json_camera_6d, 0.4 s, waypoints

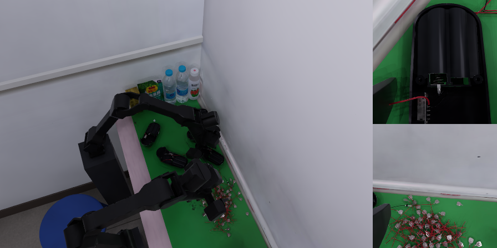R 102 203 931, 70 9 71, 41 76 -51, 86. L 100 128 1281, 41 73 55, -57 67 -47, 77. Camera 1166, 1 -55 -83
{"right": {"position": [0.102, 0.203, 0.931], "rotation": [0.585, -0.647, -0.489, 0.412, 0.757, -0.507], "gripper": 0.086}, "left": {"position": [0.100, 0.128, 1.281], "rotation": [0.713, 0.124, -0.690, -0.570, 0.675, -0.469], "gripper": 0.077}}

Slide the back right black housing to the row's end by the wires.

{"right": {"position": [0.102, 0.203, 0.931], "rotation": [0.584, -0.646, -0.491, 0.412, 0.757, -0.507], "gripper": 0.086}, "left": {"position": [0.102, 0.133, 1.283], "rotation": [0.714, 0.122, -0.689, -0.563, 0.685, -0.462], "gripper": 0.073}}
